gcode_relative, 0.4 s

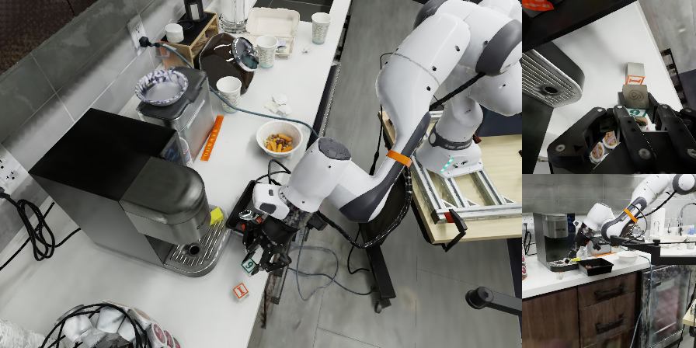R 686 428 100, 49 30 -82, -58 81 -5, 30. Camera 684 716 833, -4 -60 -80, -100 7 0

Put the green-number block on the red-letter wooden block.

G91 G1 X3.7 Y10.3 Z-24.1 A2.1 B-1.0 C-1.5 S0.0
